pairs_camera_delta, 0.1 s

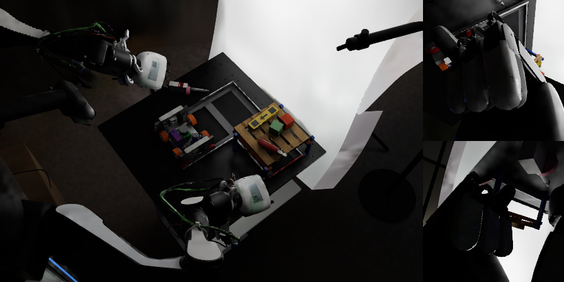R 74 138 1174, -15 -30 94, -98 15 -11, 44, tips 36 105 71, 37 37 77, 23 74 6, 39 72 -7, 54 70 -20. L -212 -171 1239, -34 51 79, 93 7 35, 32, tips 36 -103 74, 36 -45 77, 19 -74 13, 34 -73 -1, 48 -73 -14. Camera 1142, 0 -51 -86

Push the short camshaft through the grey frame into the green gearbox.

R: position x=+9 y=+16 z=+7 rotation rx=+3.9 ry=+0.1 rz=-0.9 grip=-4 thumb thumb_x=+0 thumb_y=+0 thumb_z=+0 index index_x=+0 index_y=+0 index_z=+0 | L: position x=+0 y=+0 z=+0 grip=+6 thumb thumb_x=+0 thumb_y=+1 thumb_z=+0 index index_x=+0 index_y=-1 index_z=+0 ring ring_x=+0 ring_y=+0 ring_z=+0
